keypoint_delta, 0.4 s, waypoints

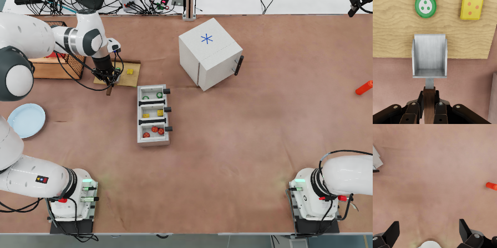R 558 542 566, 0 100 -4, 100 0 8, 89. L -377 964 563, -1 95 -31, 100 -2 -7, 19. Camera 1044, 0 94 34, 100 0 0

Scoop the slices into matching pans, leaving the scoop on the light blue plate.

L496514504476502504513501502
